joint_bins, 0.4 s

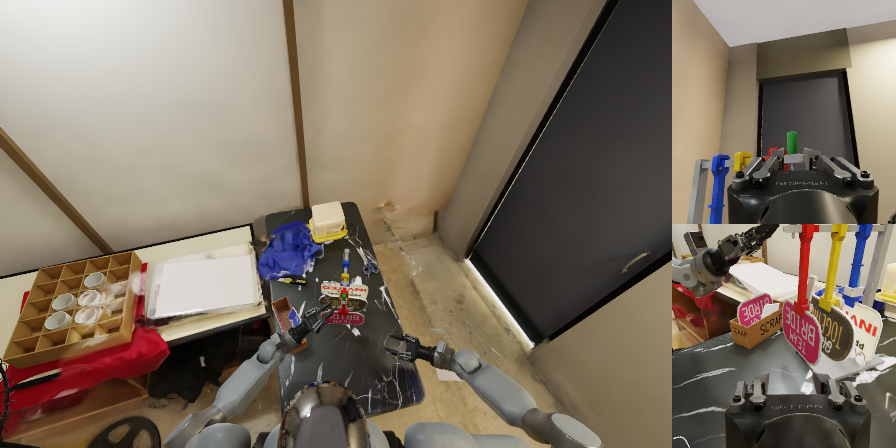R joints -48 8 -29 100 54 18 -34, 392 -237 190, 43 80 -42, 88 -47 0, 53. L joints 61 -55 7 -91 -45 -35 32, 476 -13 343, 46 -78 43, -86 -51 -1, 24. Camera -47 -12 1398, 66 -1 -75, -1 -100 1

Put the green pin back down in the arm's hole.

128 128 128 128 128 128 128 133 143 131 114 126 124 125 141 64
